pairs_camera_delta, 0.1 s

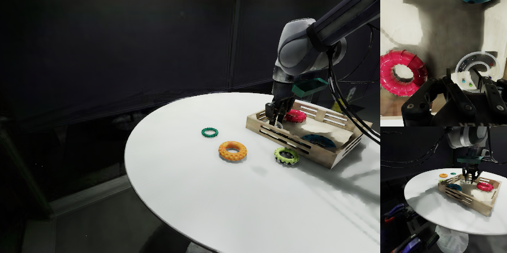R 336 -16 713, 3 87 49, -86 27 -43, 46. Camera 365, -4 -87 -49

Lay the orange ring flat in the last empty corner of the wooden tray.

position x=-1 y=-26 z=-17 rotation rx=-0.5 ry=+0.1 rz=-0.1 grip=+1
